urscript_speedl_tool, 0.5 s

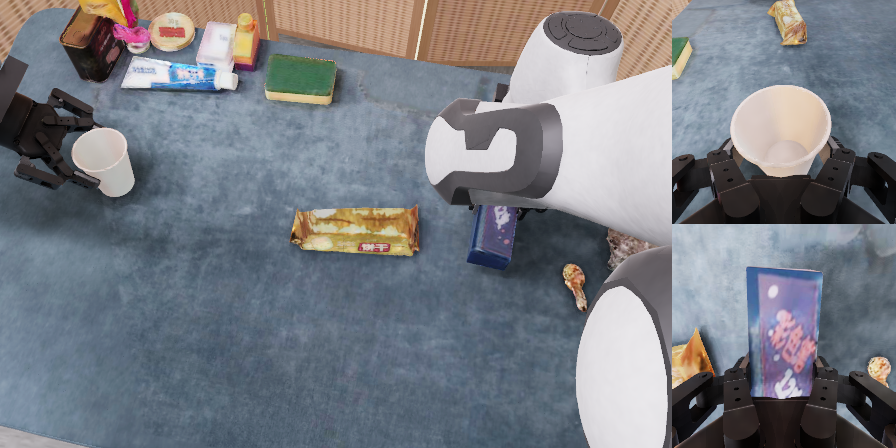R 221 740 403, 0 100 -1, 97 0 -24, 45. L -342 747 487, 79 60 -12, -18 4 -98, 65. Camera 823, 0 89 45, 100 0 0

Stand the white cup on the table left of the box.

speedl(in_tool([0.001, -0.001, 0.000, 0.00, 0.00, 0.00]), a=5) # right
rq_move(240) # right
speedl(in_tool([0.001, -0.001, 0.000, 0.00, 0.00, 0.00]), a=5) # left
rq_move(60) # left
